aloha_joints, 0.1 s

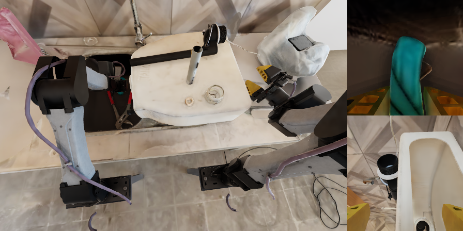R joints -48 104 32 62 -76 81, 339 -362 137, 88 48 -4, -4 0 -100, 70. L joints -1 148 82 8 4 4, 524 218 -149, 52 -6 -85, -11 -99 0, 31. Camera 53 -1 555, 34 -9 -93, -11 -99 6
[-0.012, 2.582, 1.430, 0.133, 0.068, 0.077, 0.33, -0.838, 1.811, 0.550, 1.075, -1.332, 1.412, 0.75]

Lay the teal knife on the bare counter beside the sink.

[-0.005, 2.583, 1.420, 0.134, 0.069, 0.082, 0.00, -0.838, 1.811, 0.550, 1.075, -1.332, 1.411, 0.75]
